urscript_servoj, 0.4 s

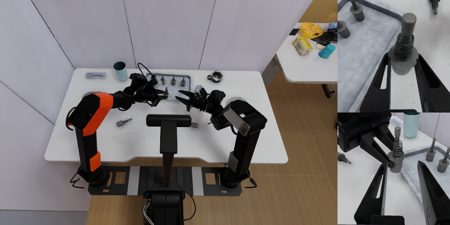R joints 23 108 -29 -79 40 -3, 342 -67 161, 45 89 -3, 89 -46 -1, 35. L joints -35 108 -65 -15 -26 19, 364 1 124, 36 -79 -50, -91 -42 -1, 25. Camera -163 -8 873, 49 -1 -87, 1 -100 2
servoj([0.4038, 1.8776, -0.5037, -1.3814, 0.6897, -0.0519]) # right
rq_move(159) # right
servoj([-0.6068, 1.8870, -1.1307, -0.2625, -0.4602, 0.3237]) # left
rq_move(186) # left

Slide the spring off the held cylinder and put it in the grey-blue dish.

servoj([0.4274, 1.9232, -0.5466, -1.4206, 0.6941, -0.0489]) # right
servoj([-0.6330, 1.8890, -1.1010, -0.3644, -0.4565, 0.2737]) # left
rq_move(217) # left
